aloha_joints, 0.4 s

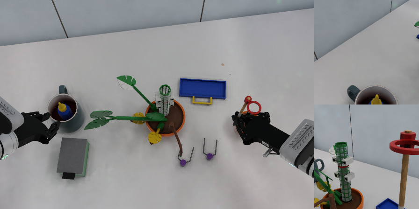R joints -10 105 -92 -81 101 48 -89, 387 -200 131, 70 59 -41, 64 -77 -1, 5. L joints -14 -78 109 83 -87 -45 46, 426 239 132, 49 -46 -74, -70 -71 -2, 27. Camera 102 23 1030, 35 -4 -94, -11 -99 0
[-0.237, -1.365, 1.900, 1.443, -1.513, -0.787, 0.803, 0.44, -0.170, 1.835, -1.598, -1.419, 1.758, 0.835, -1.548, 0.09]

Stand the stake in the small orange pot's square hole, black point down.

[-0.281, -1.365, 1.892, 1.355, -1.537, -0.813, 0.795, 0.46, -0.242, 1.940, -1.592, -1.462, 1.650, 0.674, -1.486, 0.00]
